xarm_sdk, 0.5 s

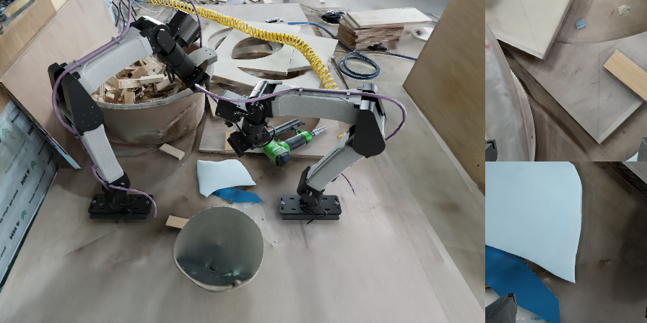R 118 -103 175, 28 11 -95, 57 -82 8, 61. L 303 53 288, 42 -29 -86, -74 -65 -14, 67. Camera -442 -95 793, 63 1 -77, 1 -100 0
right.set_servo_cartesian([118.3, -103.0, 174.8, 175.2, -17.0, 36.3])
right.set_gripper_position(577)
left.set_servo_cartesian([302.7, 53.1, 287.9, -170.6, -29.1, -53.4])
left.set_gripper_position(634)

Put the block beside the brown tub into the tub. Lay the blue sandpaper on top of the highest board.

right.set_servo_cartesian([73.3, -127.7, 163.3, 175.1, -13.6, 55.9])
right.set_gripper_position(578)
left.set_servo_cartesian([273.5, 15.2, 240.4, -173.5, -26.9, -26.8])
left.set_gripper_position(641)
